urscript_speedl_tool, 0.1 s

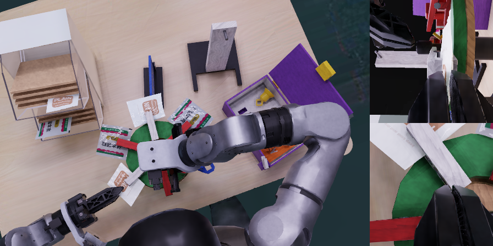R -59 822 83, -63 77 -11, -15 2 99, 0. L -128 859 34, 87 0 49, 0 100 -1, 2. Camera 968, 0 98 20, 100 0 0

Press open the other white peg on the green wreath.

speedl(in_tool([-0.085, -0.068, -0.061, 0.46, 0.02, -0.49]), a=5) # right
rq_move(255) # right
speedl(in_tool([0.007, 0.011, -0.024, -0.12, 0.00, 0.01]), a=5) # left
rq_move(193) # left
